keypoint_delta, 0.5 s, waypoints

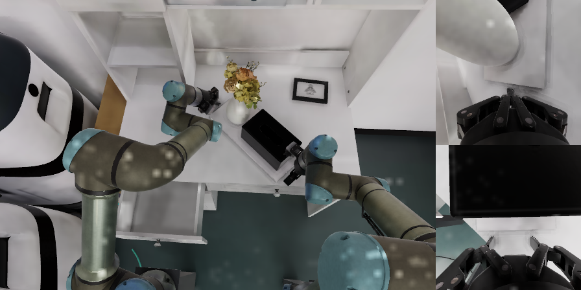R 258 1048 321, -5 100 5, 75 0 67, 88. L -57 1038 656, 46 82 34, -61 57 -55, 1. Camera 1057, -5 92 40, 100 5 0

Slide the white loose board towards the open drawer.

R487501515500501501500500501 L514503488503497502497502497
